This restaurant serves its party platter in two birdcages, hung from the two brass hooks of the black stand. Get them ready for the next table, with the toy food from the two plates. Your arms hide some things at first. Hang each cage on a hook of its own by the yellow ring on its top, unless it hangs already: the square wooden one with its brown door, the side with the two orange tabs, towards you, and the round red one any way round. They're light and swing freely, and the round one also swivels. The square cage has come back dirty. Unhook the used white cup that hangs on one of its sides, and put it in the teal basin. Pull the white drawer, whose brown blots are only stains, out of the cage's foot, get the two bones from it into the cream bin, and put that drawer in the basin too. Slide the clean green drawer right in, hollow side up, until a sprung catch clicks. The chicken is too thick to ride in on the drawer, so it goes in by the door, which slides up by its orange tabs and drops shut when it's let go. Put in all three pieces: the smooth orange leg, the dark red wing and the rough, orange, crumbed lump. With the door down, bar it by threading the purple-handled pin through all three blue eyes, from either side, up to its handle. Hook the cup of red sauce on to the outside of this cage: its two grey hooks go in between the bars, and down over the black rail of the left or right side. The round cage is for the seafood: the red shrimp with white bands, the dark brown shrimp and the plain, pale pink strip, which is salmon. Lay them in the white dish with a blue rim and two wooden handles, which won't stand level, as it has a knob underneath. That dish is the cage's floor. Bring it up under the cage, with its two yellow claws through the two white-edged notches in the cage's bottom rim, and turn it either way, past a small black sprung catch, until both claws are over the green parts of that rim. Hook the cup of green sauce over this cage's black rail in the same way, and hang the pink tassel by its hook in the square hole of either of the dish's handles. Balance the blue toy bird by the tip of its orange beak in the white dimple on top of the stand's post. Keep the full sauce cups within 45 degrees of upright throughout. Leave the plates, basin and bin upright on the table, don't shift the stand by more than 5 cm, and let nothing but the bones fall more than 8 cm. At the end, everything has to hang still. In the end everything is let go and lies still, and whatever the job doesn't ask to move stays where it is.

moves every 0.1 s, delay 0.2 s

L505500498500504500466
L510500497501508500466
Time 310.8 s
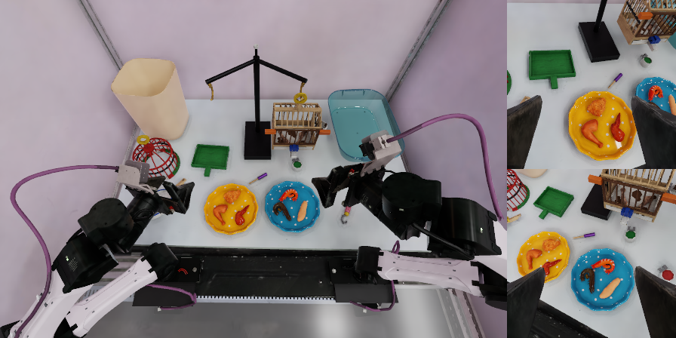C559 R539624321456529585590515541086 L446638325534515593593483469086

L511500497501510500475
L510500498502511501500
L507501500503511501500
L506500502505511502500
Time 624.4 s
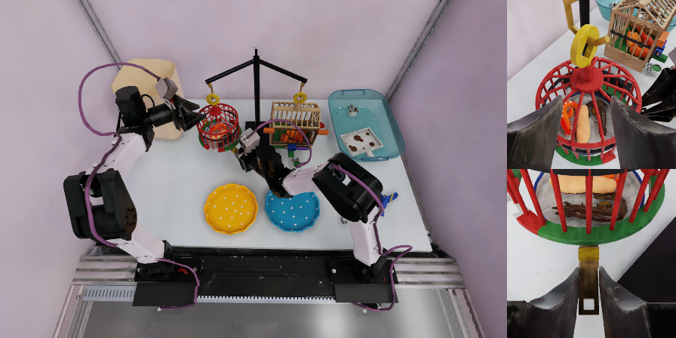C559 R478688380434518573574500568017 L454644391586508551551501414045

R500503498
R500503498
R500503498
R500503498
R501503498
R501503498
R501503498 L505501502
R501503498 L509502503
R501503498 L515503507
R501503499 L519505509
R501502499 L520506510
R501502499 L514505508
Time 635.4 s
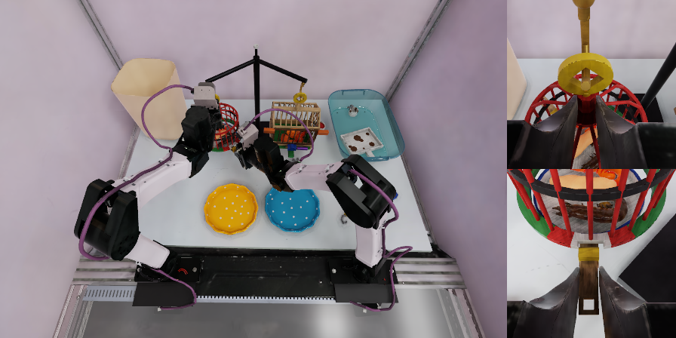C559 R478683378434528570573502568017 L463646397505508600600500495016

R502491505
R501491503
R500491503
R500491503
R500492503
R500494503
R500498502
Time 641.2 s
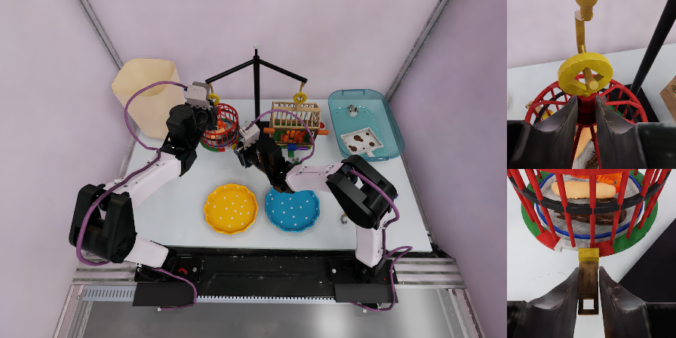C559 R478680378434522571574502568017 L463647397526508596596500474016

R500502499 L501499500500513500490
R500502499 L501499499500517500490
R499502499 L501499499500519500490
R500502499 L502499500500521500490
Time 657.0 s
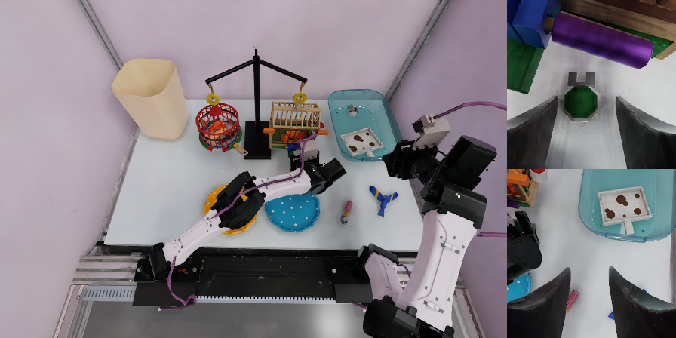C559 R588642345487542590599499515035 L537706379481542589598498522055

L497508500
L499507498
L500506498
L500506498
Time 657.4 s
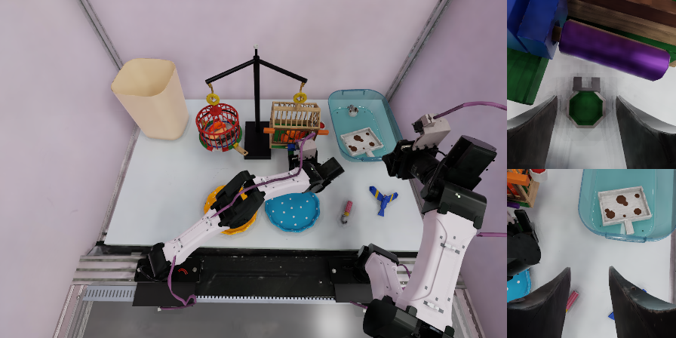C559 R588642345487542590599499515035 L535707380480543588598499522055

L500504499
L501504499
L501504499
L500504499
L500503499
L500503499
L500503499
L500503499
L500503499
L500503499
hold
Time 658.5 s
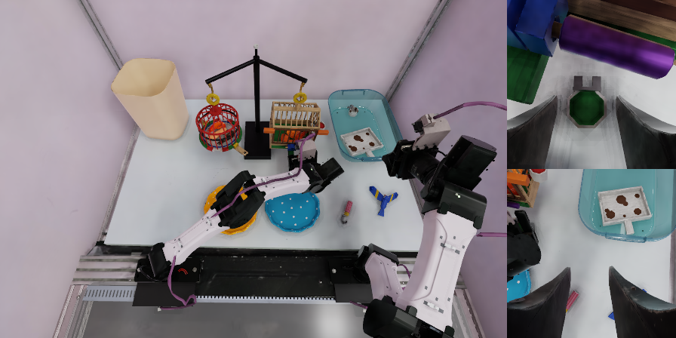C559 R588642345487542590599499515035 L535707380480543588598499522055

hold
hold
hold
L500499500500501500460
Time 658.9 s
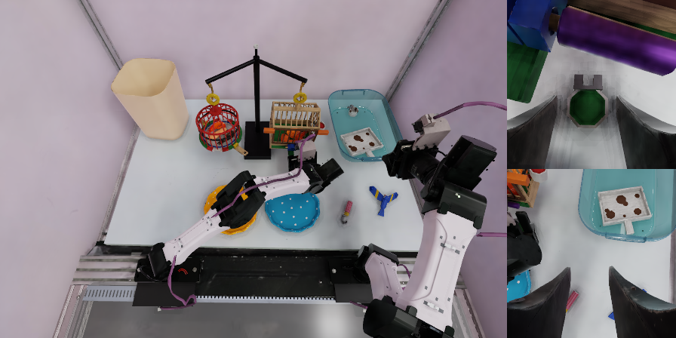C559 R588642345487542590599499515035 L535708379480543588598500522055

L500499500500501500460
L500499500500501500460
L500499499500500500465
L499499499500500499465
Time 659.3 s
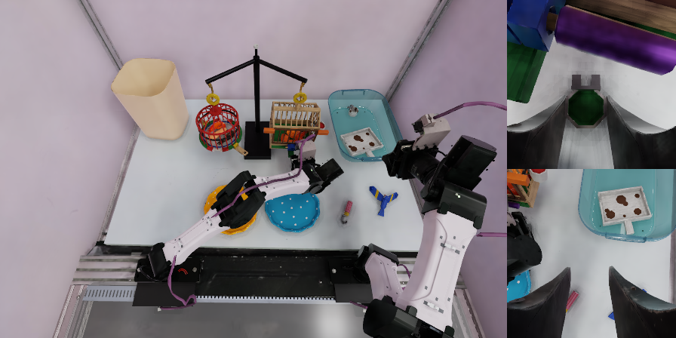C559 R588642345487542590599499515035 L535708380480542588598500522036

L499499499500500499465
L499496496
L501493492
L500489489498500501490
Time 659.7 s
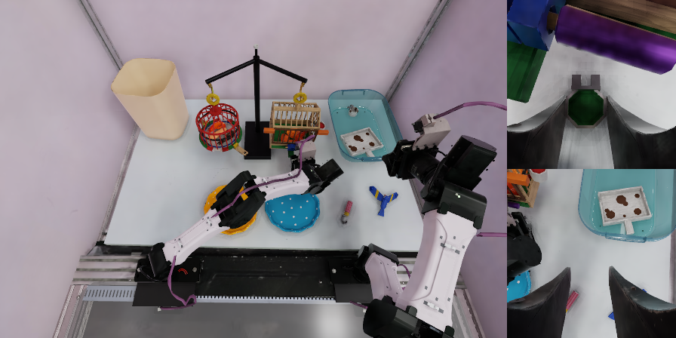C559 R588642345487542590599499515035 L535708380481542589598499522036

L498486486
L500481480
L502477477
L505471475500500499490
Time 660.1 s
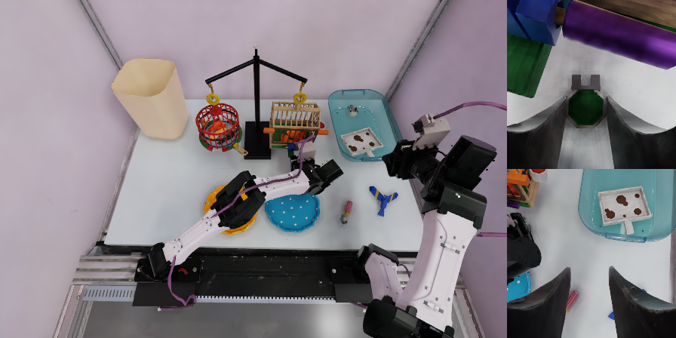C559 R588642345487542590599499515035 L534708378480542588598500522036

L506465476501500497490
L505460477502499495490
L503456480503498493490
L497452482504497492490
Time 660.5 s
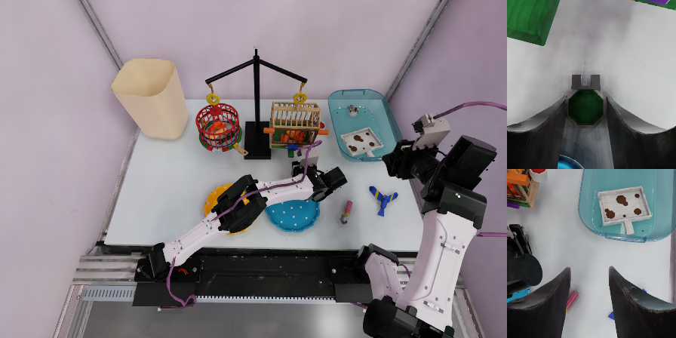C559 R588642345487542590599499515035 L535708371479544587598505521036

L492451482505497492490
L482451483504498494490
L476450484504499494490
L466447489505501495490
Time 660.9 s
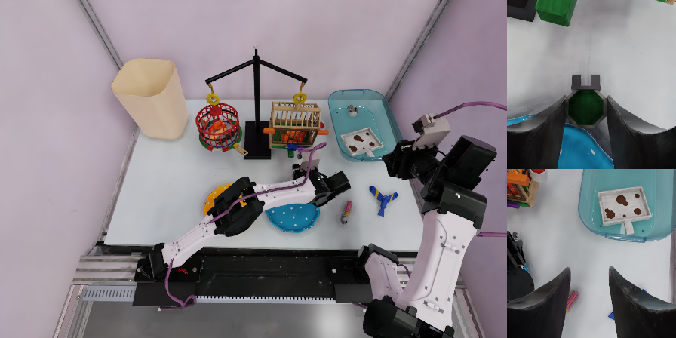C559 R588642345487542590599499515035 L534702364480545587598502521036

L462444496505502494490
L463445503505504493490
L468448508505505493490
L469455513504506494490
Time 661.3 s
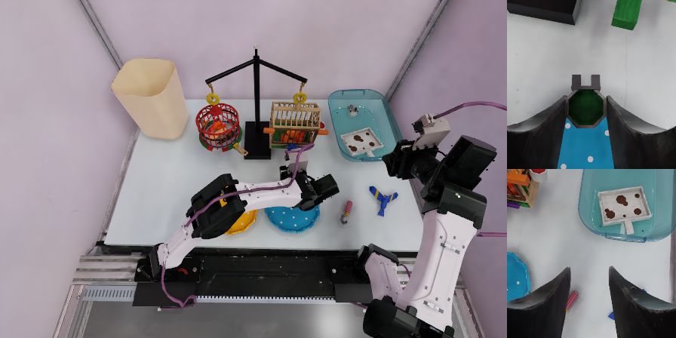C559 R588642345487542590599499515035 L521693358481545587598504519036

L468461515504506496490
L468464514503507497490
L467464514503507498490
L480468512504506497490
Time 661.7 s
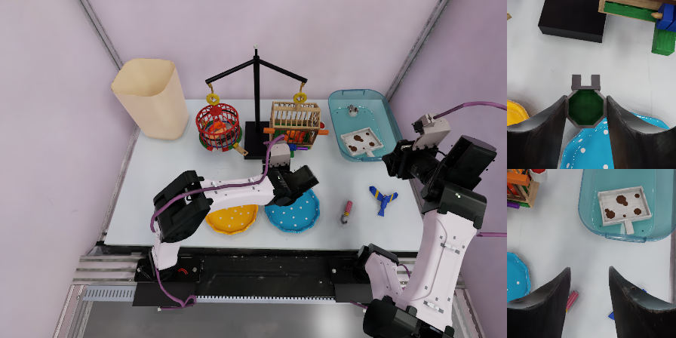C559 R588642345487542590599499515035 L508685359486546588599503514036

L479468512504505497490
L477469512504504497490
L467470511503504498490
L472470511503502497490
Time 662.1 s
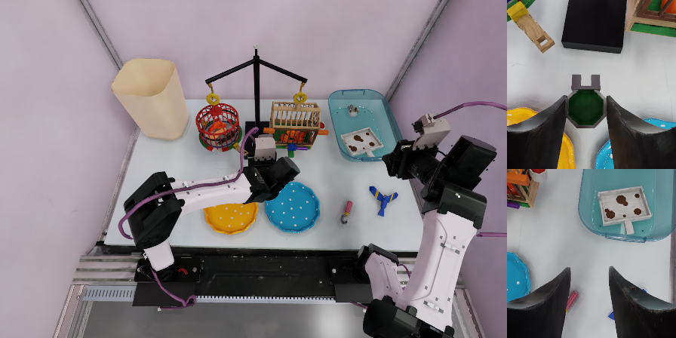C559 R588642345487542590599499515035 L498680361490546588600505509036

L473466512504501496490
L474467512504500495490
L466469512504499496490
L474473511504499496490
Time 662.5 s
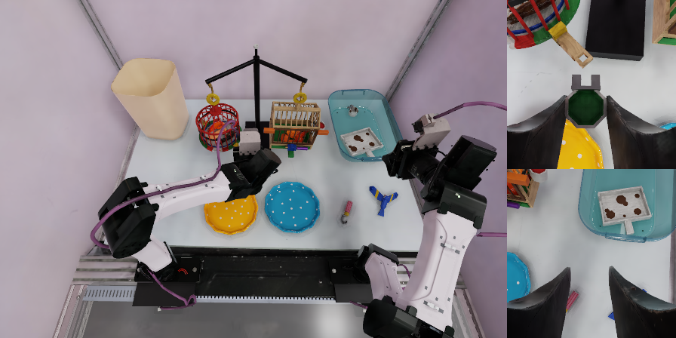C559 R588642345487542590599499515035 L487675363491546588600505507036

L477473513505498496490
L481477513504497497490
L479481514504496497490
L479480513504496497490
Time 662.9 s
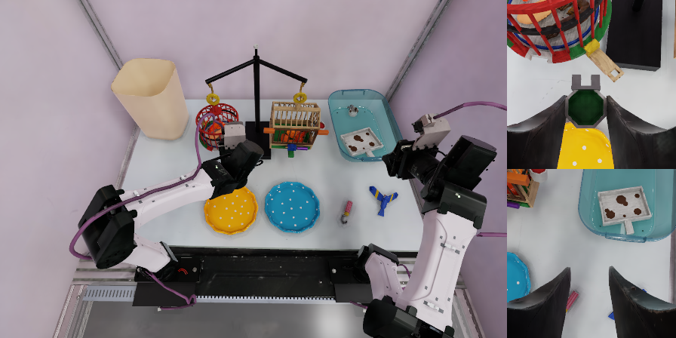C559 R588642345487542590599499515035 L478670365490546588599504510036

L487482509504498497490
L491482509504498497490
L492484509504498497490
L491485510504497497490
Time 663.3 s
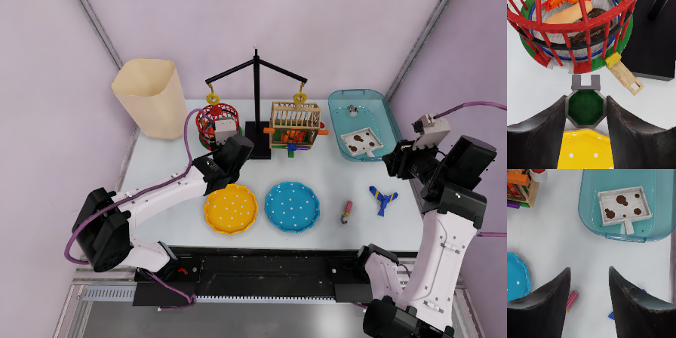C559 R588642345487542590599499515035 L472668368486546588599504513036

L491484511505497496490
L492483510505497496490
L494483509505498496490
L495484510505498496490
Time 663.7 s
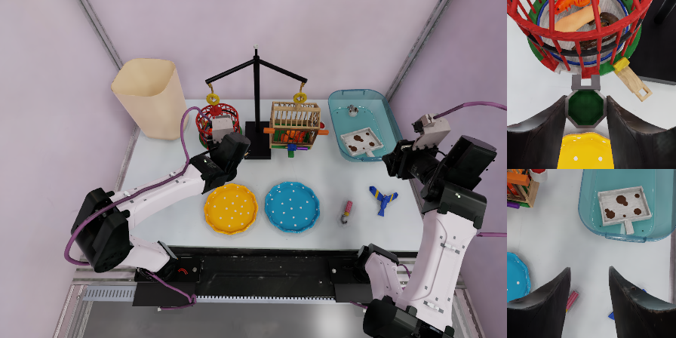C559 R588642345487542590599499515035 L469668369484546587599504515036

L496485510505498496490
L498485510505498496490
L500485508505499496490
L501485507505499497490
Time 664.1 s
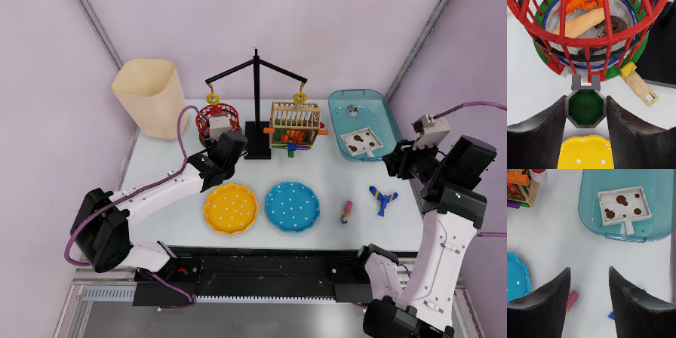C559 R588642345487542590599499515035 L467668370483547587598504517036

L501485507505499497490
L501485507505499497490
L501485507505499497490
L501486507505499497490
L501487506504499497490
L501488504503499497490
